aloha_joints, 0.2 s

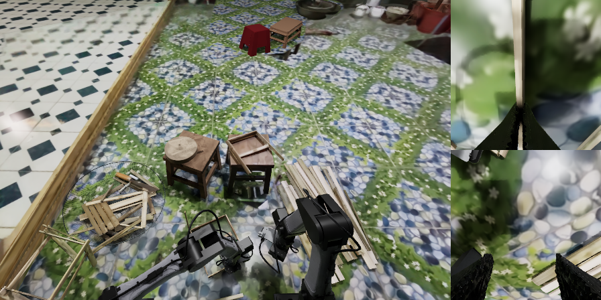R joints 9 114 33 -9 -1 -48, 218 -279 179, -1 0 -100, 83 -55 -1, 65. L joints -62 168 102 -24 0 4, 200 -68 25, -1 1 -100, -91 -41 1, 6. Camera -86 -13 1187, 67 -4 -74, -3 -100 2
[-1.077, 2.939, 1.782, -0.426, 0.002, 0.064, 0.06, 0.151, 1.987, 0.568, -0.156, -0.010, -0.842, 0.69]

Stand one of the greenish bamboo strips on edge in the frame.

[-1.077, 2.939, 1.782, -0.426, 0.002, 0.064, 0.40, 0.151, 1.987, 0.568, -0.156, -0.010, -0.842, 0.70]
